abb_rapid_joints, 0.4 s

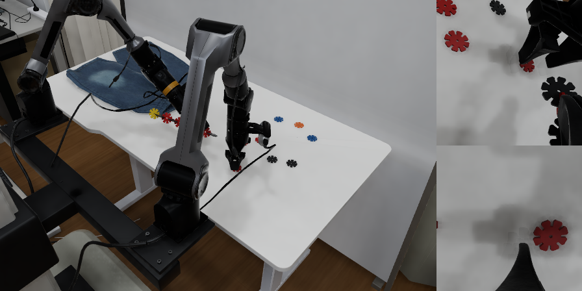R joints 17 118 -53 1 27 70, 291 -207 35, -2 0 -100, -79 -61 1, 50. L joints -39 125 -60 68 -37 -70, 278 -92 107, 7 -82 -57, -74 -42 52, 1. Camera -344 -717 794, 56 51 -66, 67 -74 0
T_ROB_R: MoveAbsJ [16.6,118.0,-52.5,1.2,27.5,69.7], vmax, fine, tool0;
T_ROB_R: g_MoveTo 49.7;
T_ROB_L: MoveAbsJ [-39.4,124.9,-59.9,68.2,-37.3,-69.7], vmax, fine, tool0;
T_ROB_L: g_MoveTo 1.2;

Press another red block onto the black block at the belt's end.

T_ROB_R: MoveAbsJ [16.7,121.9,-51.4,-0.3,21.8,70.8], vmax, fine, tool0;
T_ROB_R: g_MoveTo 49.9;
T_ROB_L: g_MoveTo 0.0;
